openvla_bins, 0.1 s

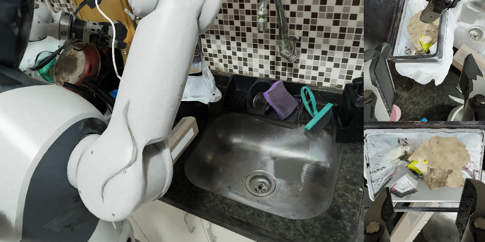R -26 -224 919, 20 34 92, 98 -13 -16, 64. L -174 -245 883, 96 14 25, 10 67 -73, 60. Camera 731, -21 -70 -68

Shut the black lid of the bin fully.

129 134 132 128 127 128 134 128 128 128 128 128 128 128
